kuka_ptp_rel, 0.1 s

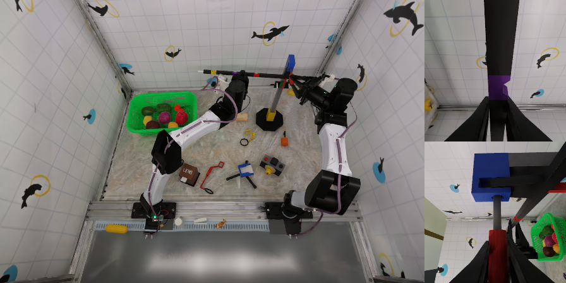R joints -17 77 69 9 -57 92, 402 -278 401, 77 64 0, 0 1 -100, 16. L joints -49 123 113 10 -34 -89, 490 -100 353, 97 -23 0, -1 -1 100, 14. Camera -177 1 945, 50 4 -87, 1 -100 -4

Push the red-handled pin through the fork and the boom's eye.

R: PTP_REL {A1 0.13, A2 0.50, A3 0.40, A4 0.11, A5 0.11, A6 0.00}
R: GRIP(0.0)
L: GRIP(0.0)
